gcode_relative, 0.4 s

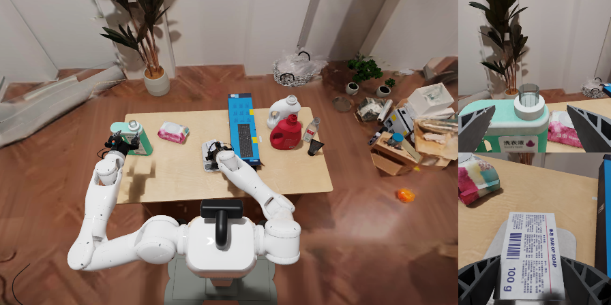R 562 47 67, 67 30 -68, 40 -91 -1, 59. L 522 449 298, 97 -6 -24, -6 -100 0, 77. Camera -179 -6 1351, 50 -2 -87, 0 -100 2

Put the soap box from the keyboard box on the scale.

T1 G91 G1 X-0.3 Y1.4 Z-8.5 A-0.2 B-0.1 C0.7 S19.1
T2 G91 G1 X0.0 Y0.0 Z0.0 A0.0 B0.0 C0.0 S77.7
